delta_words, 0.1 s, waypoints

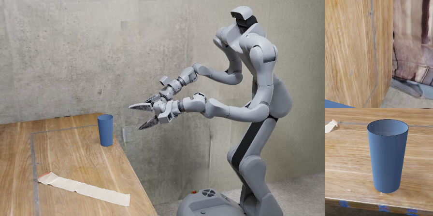R -84 726 1997, -76 50 -41, -47 0 88, 118. L -134 666 1680, -92 32 23, -36 -93 -11, 119. Base. Camera 912, 0 34 94, 100 0 0

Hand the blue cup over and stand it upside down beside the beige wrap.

R right 0 tipaway 0 L right 0 tipaway 0 B510500500
